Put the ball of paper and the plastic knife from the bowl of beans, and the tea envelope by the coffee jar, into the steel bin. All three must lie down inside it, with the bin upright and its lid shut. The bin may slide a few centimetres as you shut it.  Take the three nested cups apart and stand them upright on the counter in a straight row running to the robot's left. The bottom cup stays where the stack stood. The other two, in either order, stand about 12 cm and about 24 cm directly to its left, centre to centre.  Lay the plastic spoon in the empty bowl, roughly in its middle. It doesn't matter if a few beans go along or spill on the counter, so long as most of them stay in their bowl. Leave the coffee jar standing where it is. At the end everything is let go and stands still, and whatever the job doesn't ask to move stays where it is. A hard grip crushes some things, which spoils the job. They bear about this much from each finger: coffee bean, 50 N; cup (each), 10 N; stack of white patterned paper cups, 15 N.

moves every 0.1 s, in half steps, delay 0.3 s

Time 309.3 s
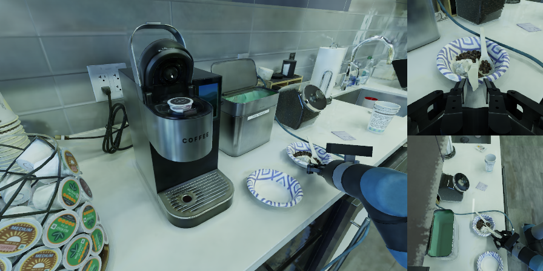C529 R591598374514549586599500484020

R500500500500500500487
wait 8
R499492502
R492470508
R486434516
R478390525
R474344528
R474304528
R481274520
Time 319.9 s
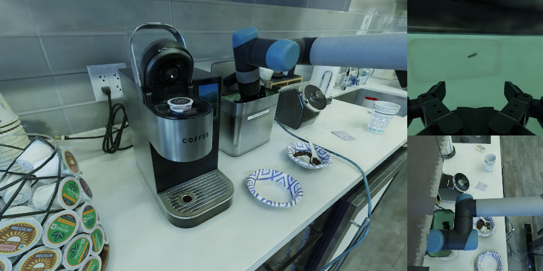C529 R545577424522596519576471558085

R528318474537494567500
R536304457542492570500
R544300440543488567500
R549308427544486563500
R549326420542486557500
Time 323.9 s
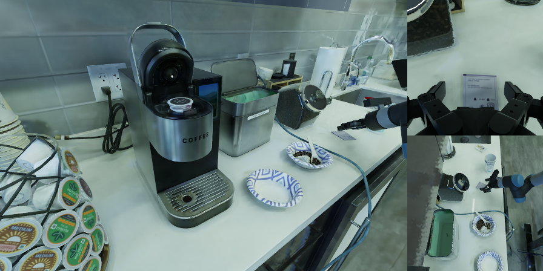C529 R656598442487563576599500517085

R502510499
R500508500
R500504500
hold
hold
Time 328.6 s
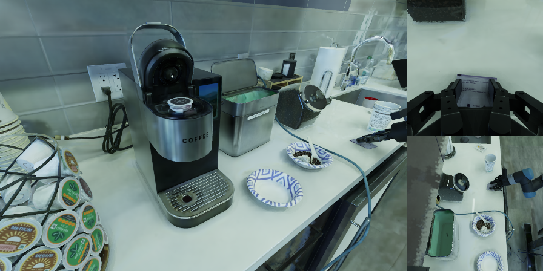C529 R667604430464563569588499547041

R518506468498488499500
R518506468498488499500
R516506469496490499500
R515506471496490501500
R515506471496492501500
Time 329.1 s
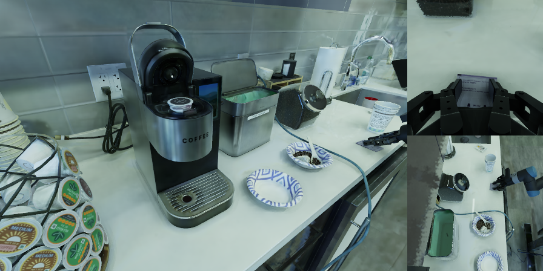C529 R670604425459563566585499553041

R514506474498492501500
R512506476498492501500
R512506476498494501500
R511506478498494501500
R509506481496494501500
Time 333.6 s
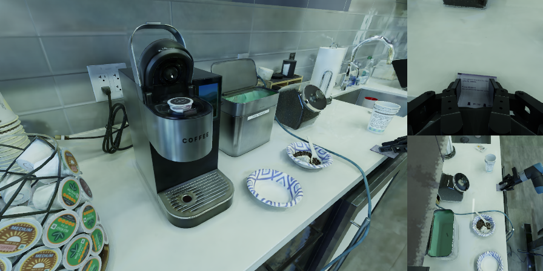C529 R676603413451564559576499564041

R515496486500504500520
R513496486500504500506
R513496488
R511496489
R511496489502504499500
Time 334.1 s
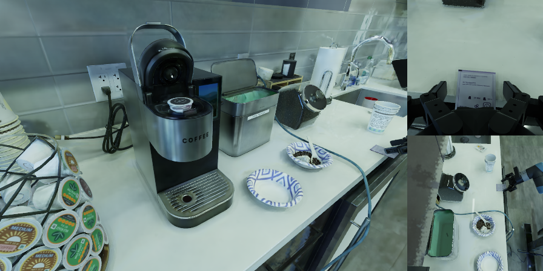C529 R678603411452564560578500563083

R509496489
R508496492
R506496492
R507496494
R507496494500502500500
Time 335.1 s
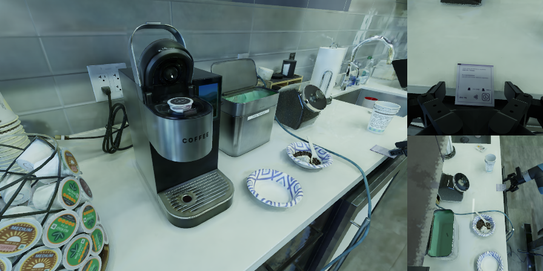C529 R680603409453564561579500561085

R508496492
R509496494
R507496494
R505496496
R503496497
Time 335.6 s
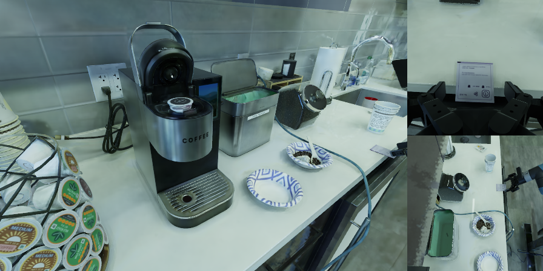C529 R681603408454564561580501560085

R501494498
R501494498
R501494498
hold
hold
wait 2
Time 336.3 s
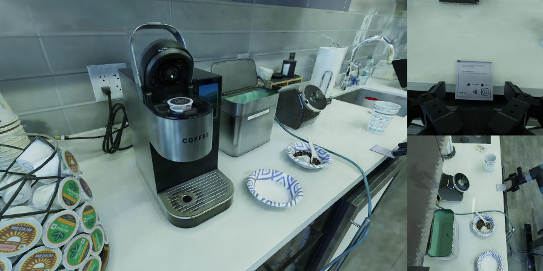C529 R682603408454564561580500560085

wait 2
R499510502
R497516503
R495524504
R493528504
R495526504
R495524504
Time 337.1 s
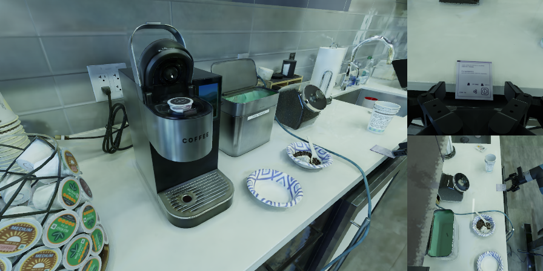C529 R682603407454564562580500560085

R497518503
R499512502
R499508502500500500460
R499506502500500500460
R499504502500500500460
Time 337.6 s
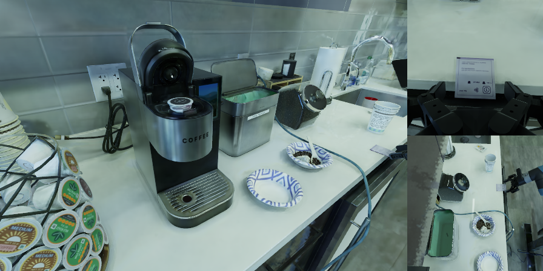C529 R681606408454564562580500560085

hold
R500502500500500500460
R500500500500500500460
R500500500500500500460
R500500500500500500460
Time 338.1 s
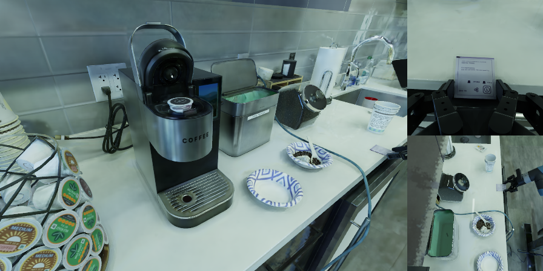C529 R681607408454564562580500560059

R500500500500500500460
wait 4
R501488498
R501476498
R501474498
R503464497
R503458497
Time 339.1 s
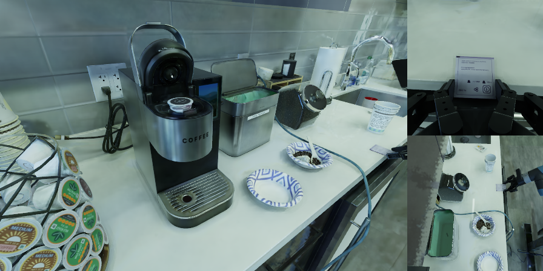C529 R681607408454564562580500560057

R503462497
R503458497
R503456497
R503462497
R503470497
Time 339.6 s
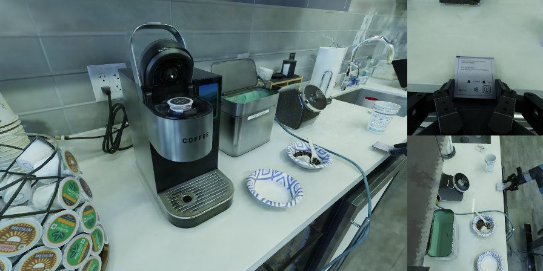C529 R681602408454564561580500560057

R501480498
R502486499
R502490499
R502492499
R502494499
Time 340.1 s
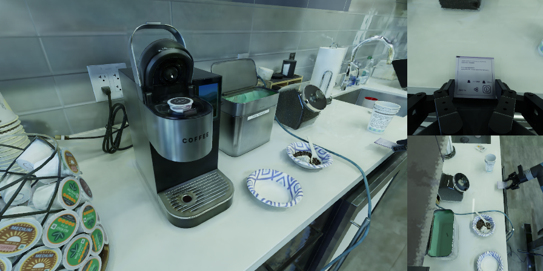C529 R681598407454564561580500560057

R500496500
hold
hold
hold
hold
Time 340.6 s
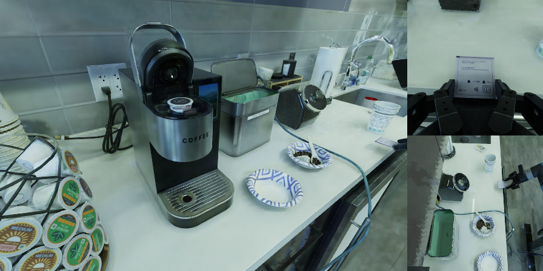C529 R682597407454564562580500560057

R493498506
R475492521495498497490
R444478544489496497490
R403460572484494494490
R354434598481494491490
R303402614478492487490
R332416591485494490490
R288388589484496488490
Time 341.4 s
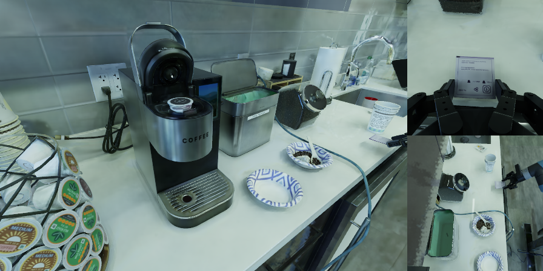C529 R676595412454566559579501561057

R245358577488498487490
R288380558491498490490
R240348544494500491490
R304382526496500493490
R258348508498502494490
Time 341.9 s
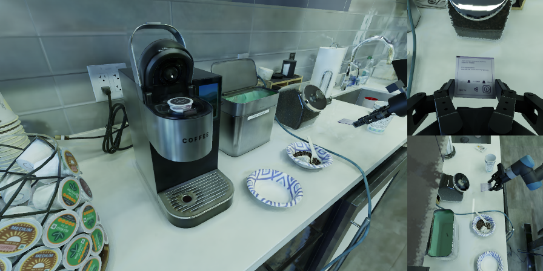C529 R647580426456574551578502563057

R315382498
R268346478503502497490
R322380478
R285348455504502499490
R336382460
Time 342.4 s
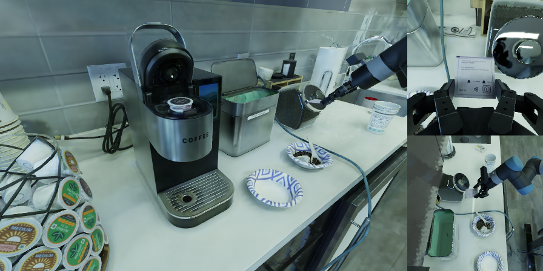C529 R614561430459577549578501563057

R311360437504504501490
R307350422505504503490
R345378434505504503490
R356382429505504505490
R391408443505502503490
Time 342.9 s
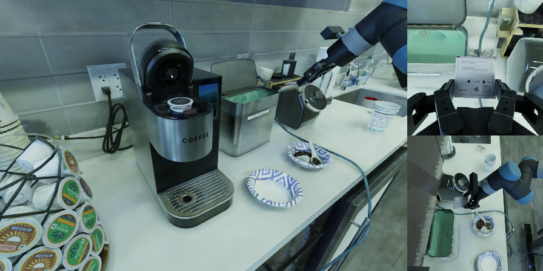C529 R585541425460576551578500562057

R424434458
R453458473
R475474484
R488486493
R493490496
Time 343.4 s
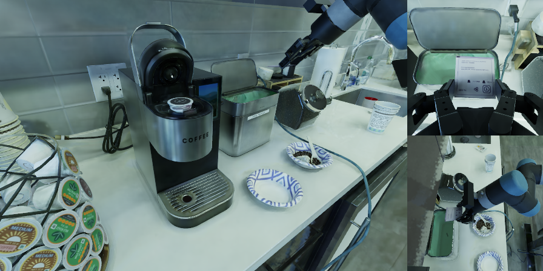C529 R565526415460575553579500561057

R496492499
R498494499
R500496500
hold
hold
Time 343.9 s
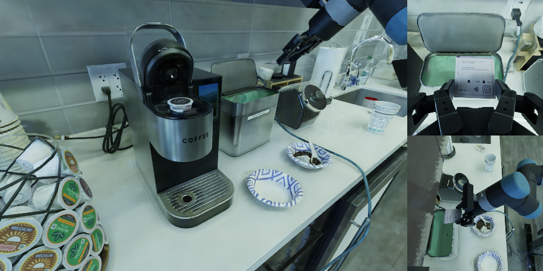C529 R563524414460574553579500561057

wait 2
R497510505498500499490
R484532519490500494490
R468568536480500487490
R450612553468502480490
R434654563455502471490
R422692565446500463490
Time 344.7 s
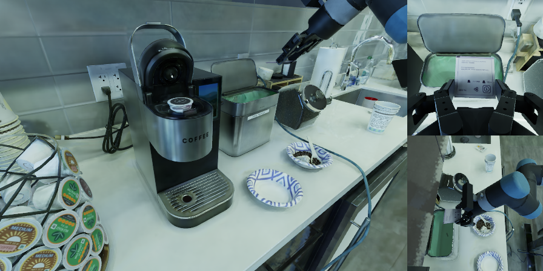C529 R562524415460575553579500561057

R418720557441500458490
R422736542440498454490
R430736525442498454490
R442724507446498455490
R455694496454498461490
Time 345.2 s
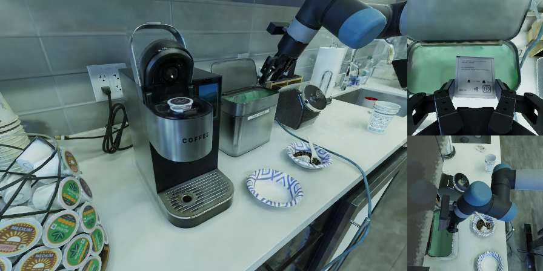C529 R553546424473590534580501560057

R469650492465498470490
R481602491476498480490
R488564493486498487490
R495540495492500494490
R497526497
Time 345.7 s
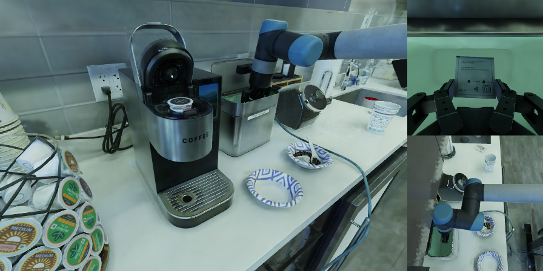C529 R544575426493599510579500561057

R498518499
R499514498
R500512500
R500508500
R500506500
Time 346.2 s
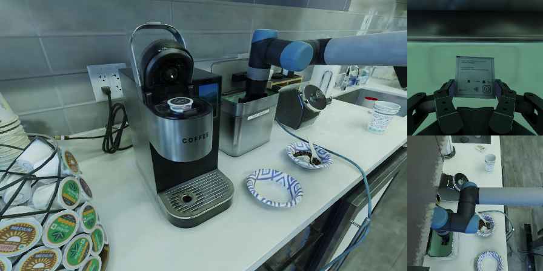C529 R543580425496600505579500561057

hold
hold
hold
hold
R500498500500500500528
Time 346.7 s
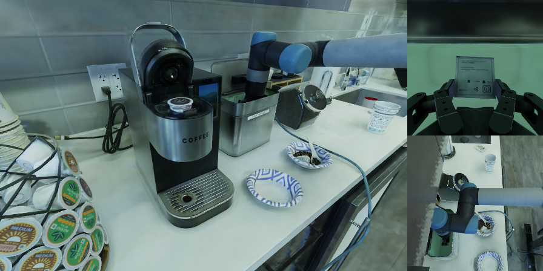C529 R543582425497600505579500561057

R500498500500500500528
R500498500500500500528
R500498500500500500528
R500498500500500500526
R500498500500500500512
hold
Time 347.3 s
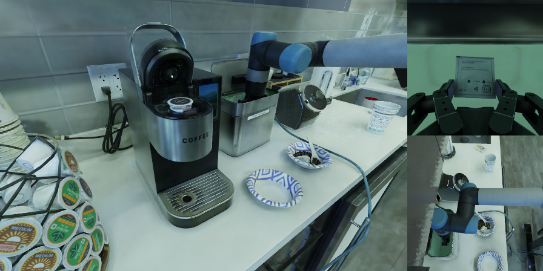C529 R543582425497600505579500561066

hold
hold
hold
hold
hold
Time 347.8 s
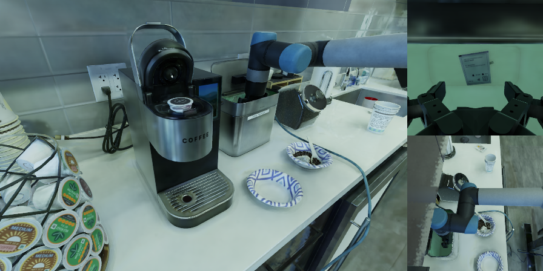C529 R543582425497600505579500561085

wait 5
R503474497503500503500
R513410486511500509500
R527328470524500518500
R547250446534500526500
R545284451531500523500
R556262431534500526500
R561276421534500526500
R557308427531500523500
R544362442523500517500
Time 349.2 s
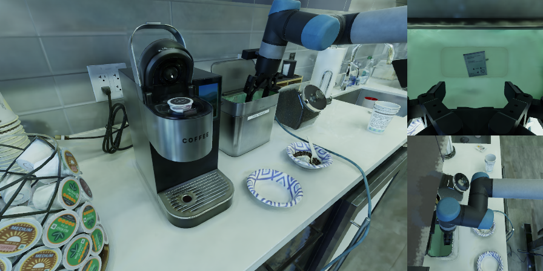C529 R547557420488598516579500561085

R529414463515500510500
R517454479508500506500
R510478491
R507490496
R506496498
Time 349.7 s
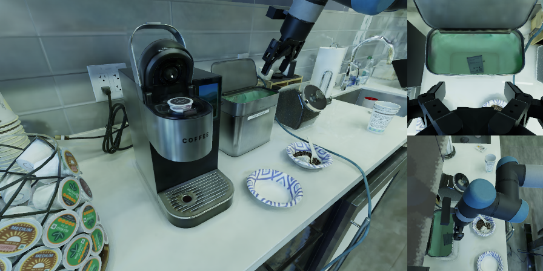C529 R554532411478593529579500561085

R504498499
hold
hold
R502504501
R504512501496506501500
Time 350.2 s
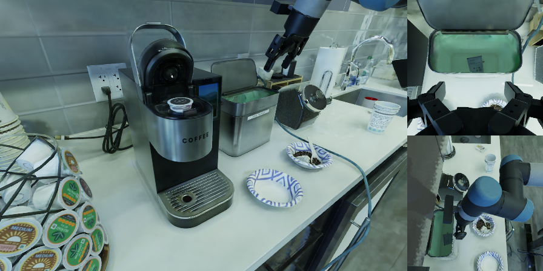C529 R555530410477592530579500561085

R508524500494514502500
R514538498488524503500
R520554497485536504500
R528570497481546505500
R534584495479556506500
R542598493475564507500
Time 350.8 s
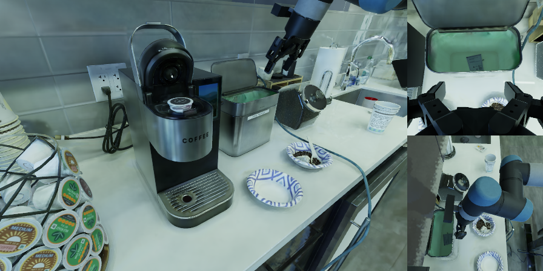C529 R556532410478593529582502557085

R547610489473572507500
R552618484472580505500
R557626480471586506500
R560630476470590504500
R563634473469592502500
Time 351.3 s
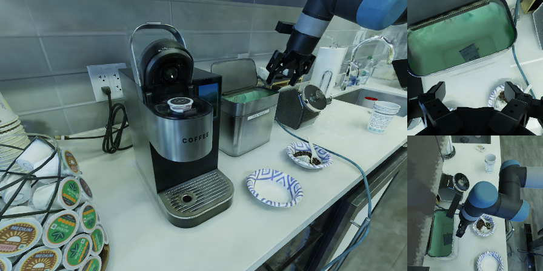C529 R561544409482595525595510530085

R564634468471594502500
R567632463471596500500
R566630459473594499500
R565626457474594497500
R565620456476590496500
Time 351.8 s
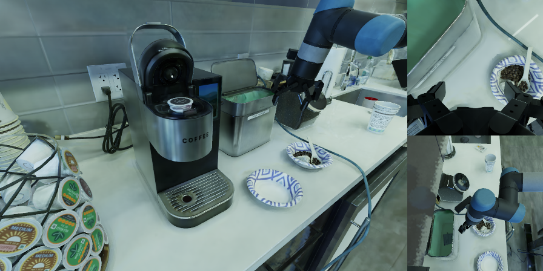C529 R570562405489598517597514483085

R562612454478586496500
R558604455482580495500
R553594457484572494500
R547582460486564493500
R541570466488554493500
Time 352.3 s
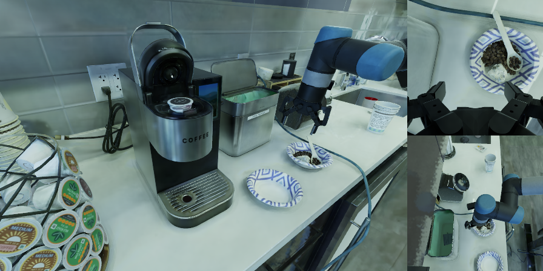C529 R580579399495600508578509438085

R534558472490544494500
R523544479493532496500
R515530488495520495500
R509520494495512497500
R505514496497506497500
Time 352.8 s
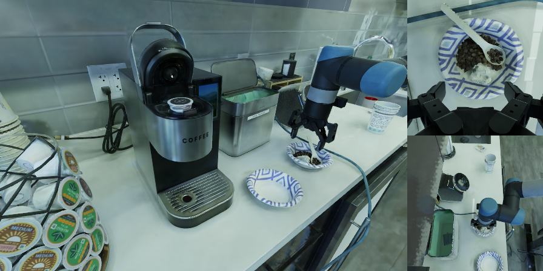C529 R586589393499600502555502416085

R503512497
R502510499
R502508499
R500506500
hold
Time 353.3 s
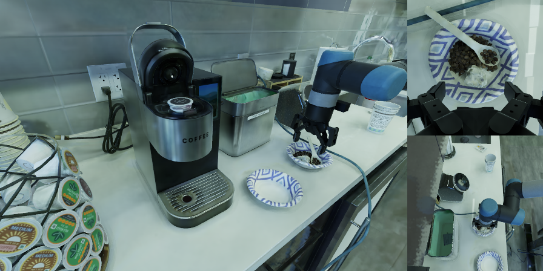C529 R588592392500600500549500413085

hold
hold
R498496501
hold
hold
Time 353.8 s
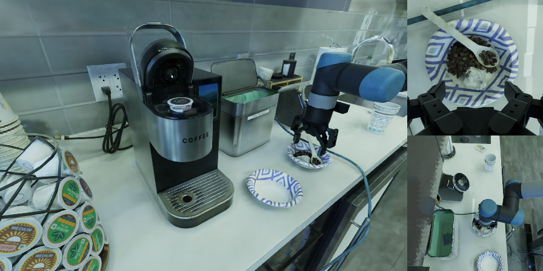C529 R588593392501600499549499413085

R498506499501498502468
R499514498501496502468
R499520496501494502468
R499524496500494500490
R501526496500494500478
R501526496500496500492
R501526496
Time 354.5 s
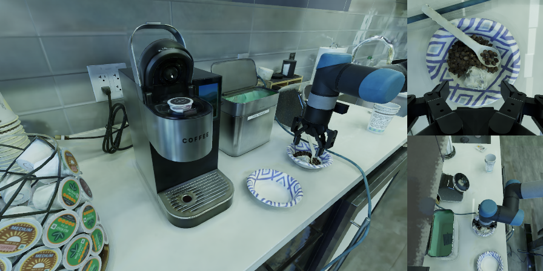C529 R588594392501600500550500413068

R501526496
R501524496
R501520496
R503520495
R503518497
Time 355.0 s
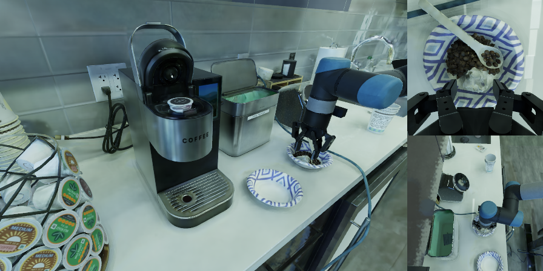C529 R588597392500600501552500414053

R503518497
R503518497
R501518498
R501516498
R503516497
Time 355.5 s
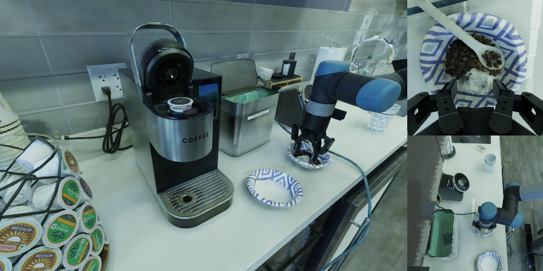C529 R588599392500600501552500415053

R503514497
R503514495
R503514497
R503514497498498501495
R503514497498498501495
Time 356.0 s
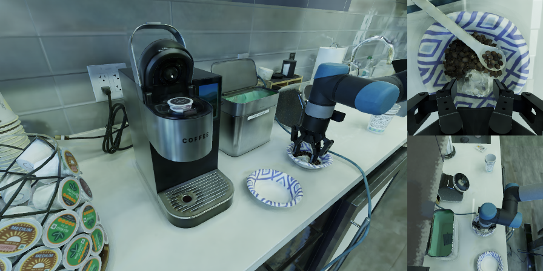C529 R587600392500600501552500415053

R503516497498500501495
R503516497
R503516497
R503512497
R503510497
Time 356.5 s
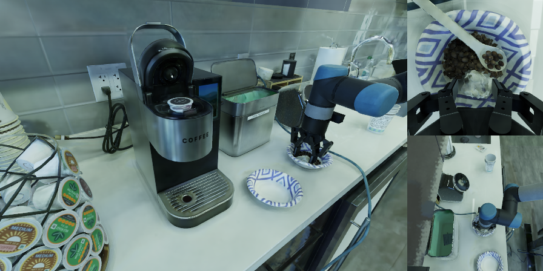C529 R587602392500600500553500415049

R503508497
R503508497
R503506497
R502504499499500498484
R502502499499500498484
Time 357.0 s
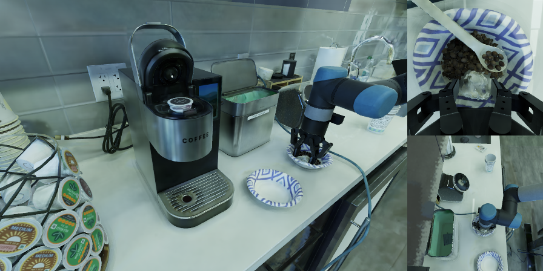C529 R587603391500600500552500415048

R502502499499500498484
hold
R500500500500500500494
R500496500
R498496501
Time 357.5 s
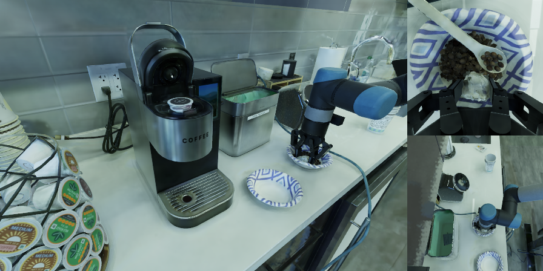C529 R588603391501600500552500415036

R498496501
R498496501
R498496501
R498496501
R498496501
R498496501
R498496501
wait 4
R499494502502498499500
R494488508502492501500
R486476516505482503500
R478460525507472502500
R468444534509460504500
R458428543512450505500
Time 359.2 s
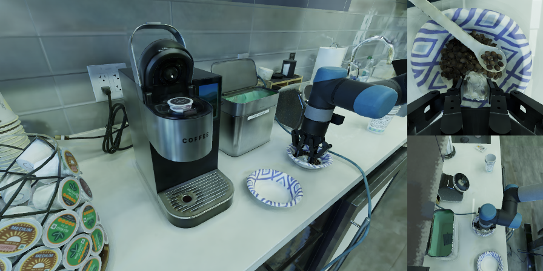C529 R588603391500600500553500415033

R450410551514440507500
R442396555518430505500
R437380559520422505500
R431368558524416504500
R428356557526410503500
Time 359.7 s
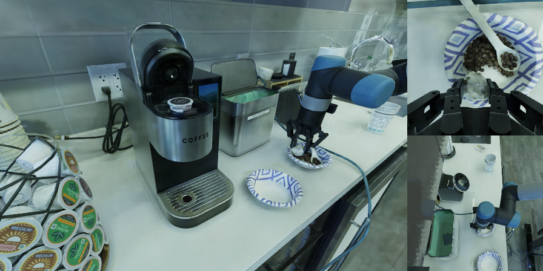C529 R582594397498600505570505428033

R427348553530406502500
R426340549531404500500
R427336545532404497500
R430332540534404497500
R432332533534406495500
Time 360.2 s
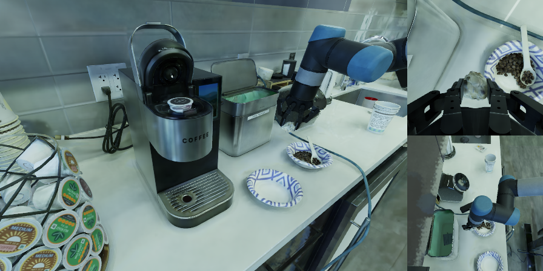C529 R572574405491599514593513466033

R436336526533410493500
R443342520533416493500
R448350514533422491500
R455362508531428492500
R460376505529436492500
